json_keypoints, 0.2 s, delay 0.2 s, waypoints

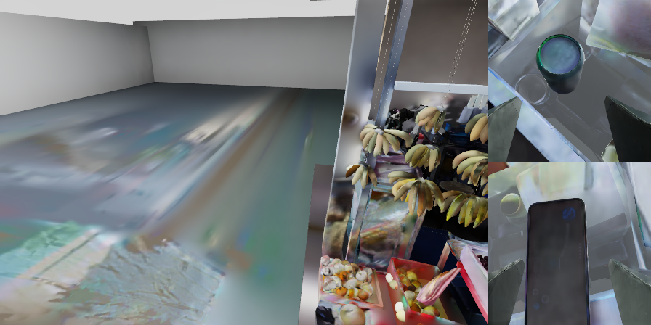R 376 346 418, 53 69 -50, 70 -68 -20, 87. L -82 596 512, -19 88 -44, 98 21 -1, 87. Camera -2254 2560 1298, 89 -19 -41, -21 -98 0
{"right": {"points": [312.8, 263.8, 478.3, 338.3, 382.7, 428.6, 413.4, 309.5, 407.3]}, "left": {"points": [-58.9, 490.5, 565.1, -29.7, 606.9, 511.6, -134.3, 584.4, 512.6]}}

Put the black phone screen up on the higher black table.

{"right": {"points": [310.6, 271.7, 481.3, 335.6, 391.7, 434.0, 411.5, 319.5, 412.1]}, "left": {"points": [-58.7, 490.3, 565.3, -29.3, 606.6, 511.8, -134.0, 584.3, 512.8]}}
